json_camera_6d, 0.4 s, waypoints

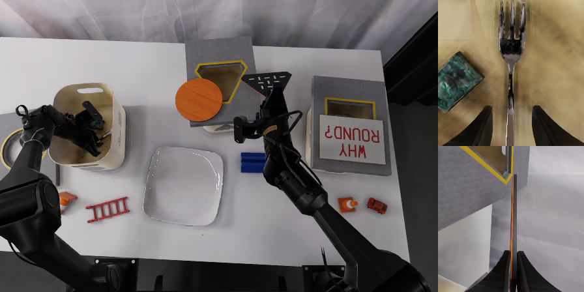R 128 -122 672, 5 -72 69, -4 -69 -72, 5. L -398 -22 872, 13 19 97, 66 72 -23, 35. Camera 859, -1 -29 -96
{"right": {"position": [0.128, -0.122, 0.672], "rotation": [-0.998, -0.007, 0.063, -0.041, -0.695, -0.718], "gripper": 0.005}, "left": {"position": [-0.398, -0.022, 0.872], "rotation": [0.740, -0.671, 0.035, 0.660, 0.716, -0.226], "gripper": 0.035}}

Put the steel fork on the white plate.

{"right": {"position": [0.128, -0.121, 0.672], "rotation": [-0.998, -0.007, 0.061, -0.040, -0.695, -0.718], "gripper": 0.000}, "left": {"position": [-0.395, -0.022, 0.886], "rotation": [0.750, -0.661, 0.020, 0.649, 0.730, -0.216], "gripper": 0.033}}
